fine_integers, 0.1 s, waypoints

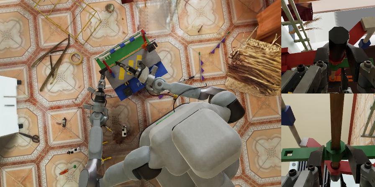R 506 73 417, 86 50 13, 15 0 -99, 30. L 508 168 417, 74 -67 11, -14 0 99, 22. Camera 223 91 1533, 4 -3 -100, -56 -83 0
50630,7279,41745,-13362,7004,-9147,3011,50844,16820,41720,14078,5494,7545,2184

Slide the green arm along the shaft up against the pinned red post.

50795,9961,41701,-13546,6590,-8714,2984,50858,16865,41766,14067,5485,7548,0
